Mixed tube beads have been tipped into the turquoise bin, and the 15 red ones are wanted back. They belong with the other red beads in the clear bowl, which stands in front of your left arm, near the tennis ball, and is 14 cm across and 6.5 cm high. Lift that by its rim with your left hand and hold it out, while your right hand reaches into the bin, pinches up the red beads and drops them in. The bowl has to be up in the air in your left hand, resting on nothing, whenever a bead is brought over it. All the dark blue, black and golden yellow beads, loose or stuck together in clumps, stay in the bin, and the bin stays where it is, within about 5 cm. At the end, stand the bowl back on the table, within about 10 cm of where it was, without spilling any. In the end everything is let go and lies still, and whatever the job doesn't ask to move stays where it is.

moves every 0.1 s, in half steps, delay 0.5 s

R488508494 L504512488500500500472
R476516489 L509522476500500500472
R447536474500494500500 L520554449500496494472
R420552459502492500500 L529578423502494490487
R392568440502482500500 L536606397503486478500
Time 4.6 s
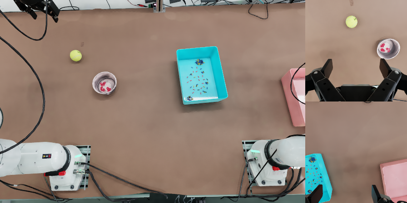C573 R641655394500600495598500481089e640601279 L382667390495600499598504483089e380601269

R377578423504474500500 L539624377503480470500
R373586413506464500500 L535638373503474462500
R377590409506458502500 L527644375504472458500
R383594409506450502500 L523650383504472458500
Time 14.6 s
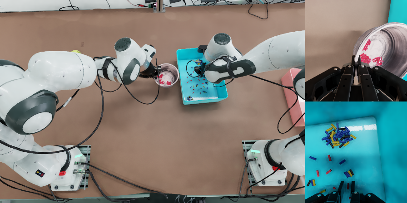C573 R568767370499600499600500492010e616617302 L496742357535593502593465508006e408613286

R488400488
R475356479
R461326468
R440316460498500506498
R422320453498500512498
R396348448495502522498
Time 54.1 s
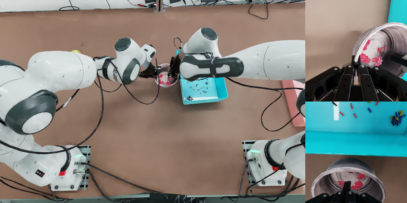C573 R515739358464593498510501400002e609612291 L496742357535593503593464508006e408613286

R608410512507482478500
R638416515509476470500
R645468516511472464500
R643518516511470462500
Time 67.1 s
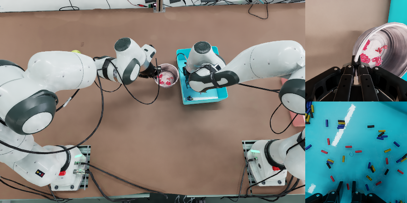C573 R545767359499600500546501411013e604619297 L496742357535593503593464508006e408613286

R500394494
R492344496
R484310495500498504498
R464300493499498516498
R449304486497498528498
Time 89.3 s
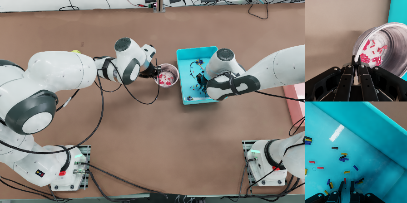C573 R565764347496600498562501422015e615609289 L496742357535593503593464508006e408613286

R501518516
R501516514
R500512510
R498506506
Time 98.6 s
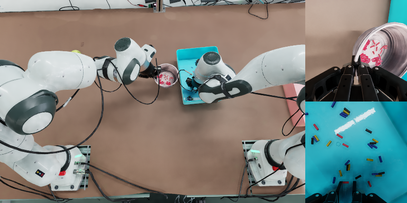C573 R553766346499600499587500450022e610612291 L496742357535593503593464508006e408613286

hold
hold
hold
R502500498500500500478
R502500498500500500478
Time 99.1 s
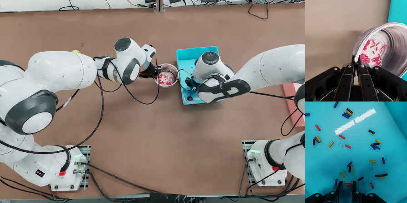C573 R553767347499600499587500450022e609613292 L496742357535593503593464508006e408613286

R502500498500500500479
R502500498500500500490
R502484498500500500490
R502468498500500500490
R500428498
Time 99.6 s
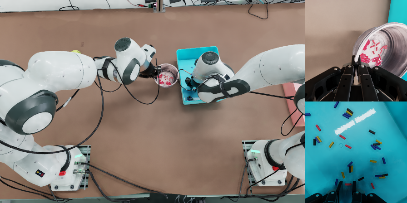C573 R553767347499600499587501450016e609613292 L496742357535593503593464508006e408613286

R500388498
R490340500
R482310497
R458302498497500514490
R436310499495500524490
R406356506493500536490
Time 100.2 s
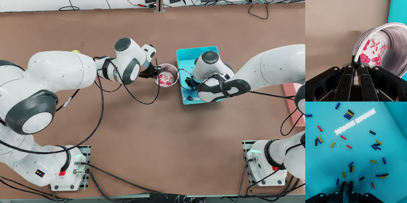C573 R552765347499600499587500450011e610612291 L496742357535593503593464508006e408613286

R383398515492496542490
R369466525490496544490
R359516534492494544490
R372558537493496536490
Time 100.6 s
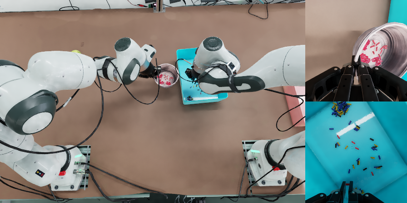C573 R548741350498600501586502450011e617606282 L496742357535593503593464508006e408613286

R391580536493496528490
R419572527495496520490
R439552520495496516490
R459520512498498512490
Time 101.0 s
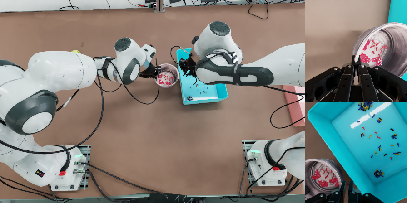C573 R533726353480598499584517449011e619604279 L496742357535593503593464508006e408613286

R472494507498498510490
R480480503498498510490
R484476499498498510490
R486478497498498510490
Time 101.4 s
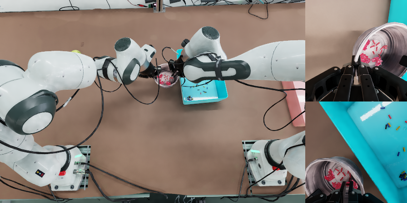C573 R519738357470595498582525449011e611610289 L496742357535593503593464508006e408613286

R488480496498498508490
R492482498498496508490
R496486498
R500490496
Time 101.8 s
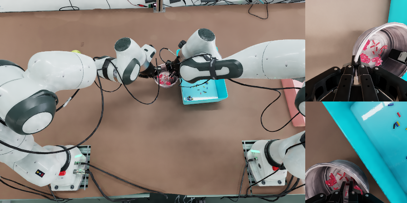C573 R517741359469595498582526449011e608613292 L496742357535593503593464508006e408613286

R504494496
R504496494
R504498492
R504498494
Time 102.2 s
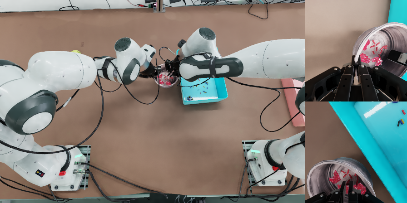C573 R515740359465594497582528450011e609613292 L496742357535593503593464508006e408613286

R504500494
R504502496
R504502496
R504502498
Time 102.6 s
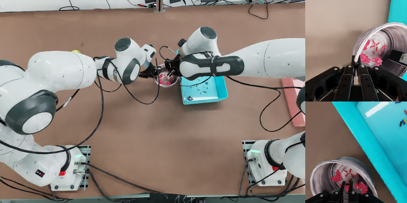C573 R515739359464593496582529450011e609613292 L496742357535593503593464508006e408613286

R504502498
hold
hold
hold
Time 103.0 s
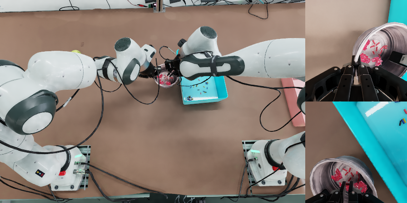C573 R515739358464593496582529450011e609613292 L496742357535593503593464508006e408613286

hold
hold
R500500502500502500514
R500498502500502500512
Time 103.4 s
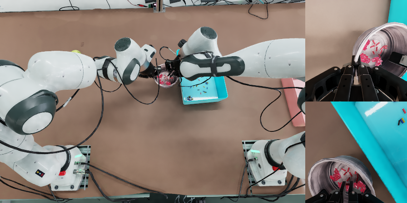C573 R515739358465593496582529450011e610613292 L496742357535593503593464508006e408613286

R506486500500500498512
R514474499
R540448492502492492493
R567426485505486486494
R607416478509470474494
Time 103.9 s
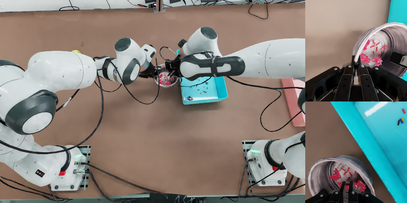C573 R515739358465593496582529450014e610613292 L496742357535593503593464508006e408613286

R641414474513456462500
R665446466516448457500
R676478463516446453500
R666534458516454459500
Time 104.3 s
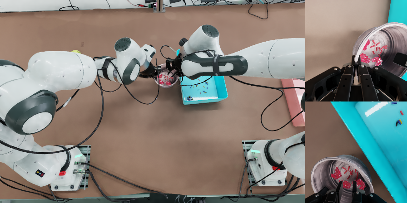C573 R517735358465594495582528451020e612611289 L496742357535593503593464508006e408613286

R652576454513462466500
R622616455509476478500
R596638460509484486500
R567640471506492492500
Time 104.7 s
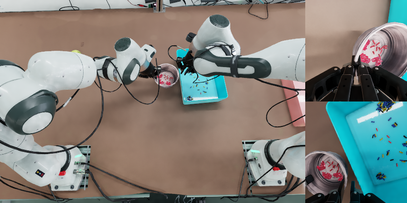C573 R535724354481598494594516471016e620604280 L496742357535593503593464508006e408613286

R543638480506494494500
R522624495504494496500
R508612504504496496500
R499592514
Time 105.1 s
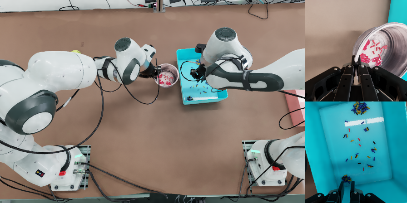C573 R556734345497600496599503487016e625601274 L496742357535593503593464508006e408613286

R493574518
R491556520
R489542520
R487532520
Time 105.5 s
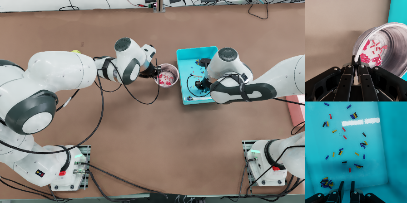C573 R564752339498600497599502489016e622603278 L496742357535593503593464508006e408613286

R487526520
R485524519
R485524519
R485524519
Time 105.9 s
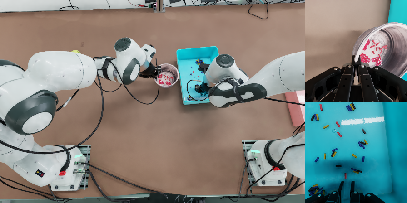C573 R565762338498600497600501490016e618606285 L496742357535593503593464508006e408613286

R485524519
R485522519
R485520519
R485518519
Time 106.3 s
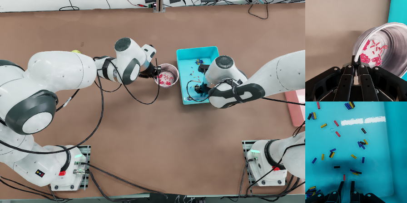C573 R565763338498600497600501490016e617607286 L496742357535593503593464508006e408613286

R485516519
R485516517
R490512512
R494508506
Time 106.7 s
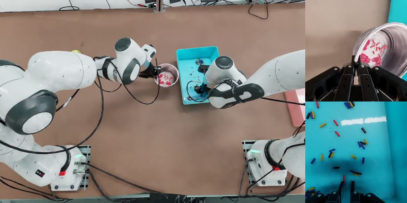C573 R565764338498600497600501490016e616608287 L496742357535593503593464508006e408613286

hold
hold
hold
hold
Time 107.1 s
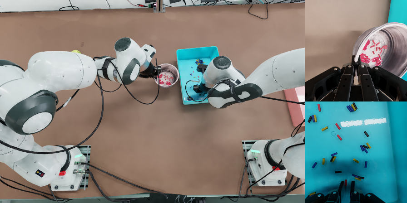C573 R564766340499600498600501490016e615609288 L496742357535593503593464508006e408613286

R502500498500500500484
R502500498500500500484
R502500498500500500484
hold
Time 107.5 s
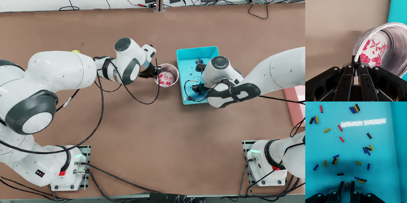C573 R563767341500600499600500490016e614610289 L496742357535593503593464508006e408613286

R502486498
R502472498
R502434498
R500398500
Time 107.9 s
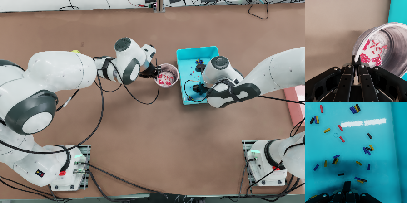C573 R563767341500600499600500490002e614609289 L496742357535593503593464508006e408613286

R490352502500500506498
R478320501500500512498
R456310502497498520498
R442314506495496526498
R413346515495496530498
R389376526493496534498
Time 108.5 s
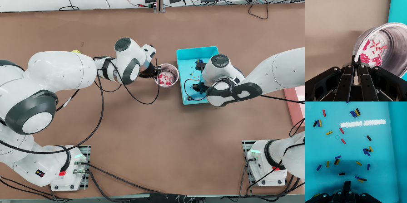C573 R562762342500600499600500490002e616608287 L496742357535593503593464508006e408613286

R365428533493496534498
R348466540491494534498
R344512542491494530498
R342546548491494528498
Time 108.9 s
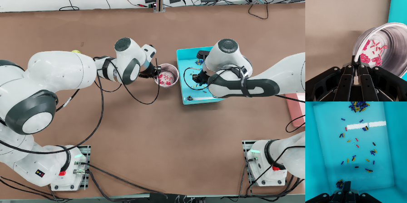C573 R555738346492600500599508489002e624602275 L496742357535593503593464508006e408613286

R364566543493496524498
R385572536493496520498
R415556523493496514498
R435534513496496512498
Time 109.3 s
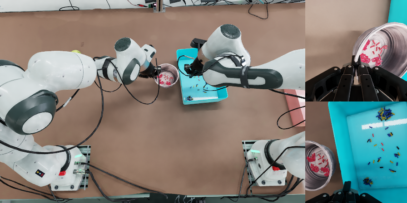C573 R538725351477597500597523489002e623602275 L496742357535593503593464508006e408613286

R454506504496496510498
R466488499498496510498
R474478495498496510498
R478476491498496510498
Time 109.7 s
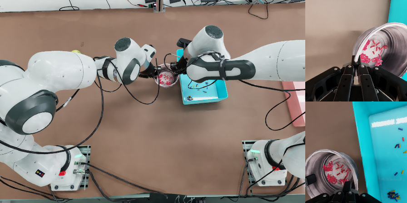C573 R522736357470595498595530489002e613609288 L496742357535593503593464508006e408613286

R480478491498496508498
R480478491498496508498
R484480491498496508498
R492484494
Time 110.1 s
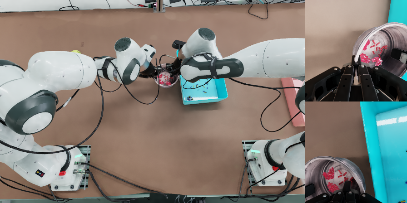C573 R518742359469595497595530489002e609614293 L496742357535593503593464508006e408613286

R500490494
R506492496
R508494498
R508496496
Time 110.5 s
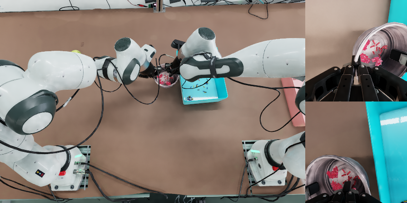C573 R515740359467594497594533490002e609614293 L496742357535593503593464508006e408613286

R508498496
R506500494
R504502494
R504502494
